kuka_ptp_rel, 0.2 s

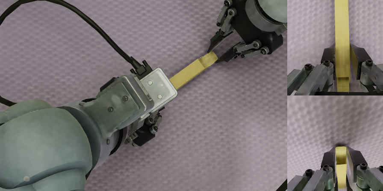R joints -25 75 -21 41 147 -25 70, 428 -103 15, -25 34 -91, -81 -59 1, 17. L joints 17 -62 80 -80 -68 19 -17, 365 -16 12, 27 -39 -88, -81 -58 0, 20. Camera 302 3 706, 9 0 -100, 0 -100 0

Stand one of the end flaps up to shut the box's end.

R: PTP_REL {A1 0.29, A2 0.52, A3 -0.09, A4 -1.31, A5 -0.33, A6 -0.56, A7 -0.51}
R: GRIP(23.1)
L: PTP_REL {A1 -0.01, A2 0.03, A3 -0.01, A4 -0.05, A5 0.04, A6 -0.10, A7 0.02}
L: GRIP(16.4)
